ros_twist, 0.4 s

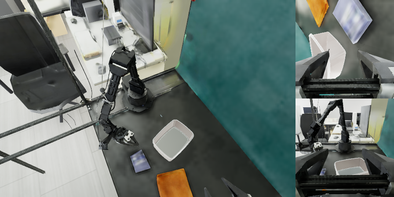R 1 -192 323, 0 99 14, 100 0 3, 63. L -165 155 78, 45 -65 -61, -35 50 -79, 52. Camera -240 -164 951, 26 52 -82, 89 -45 0

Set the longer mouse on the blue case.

right_twist: {linear: {x: 0.000, y: 0.000, z: 0.000}, angular: {x: 0.00, y: 0.00, z: 0.00}}
right_gripper: {position: 0.063}
left_twist: {linear: {x: -0.001, y: -0.001, z: 0.002}, angular: {x: 0.00, y: 0.00, z: 0.00}}
left_gripper: {position: 0.053}
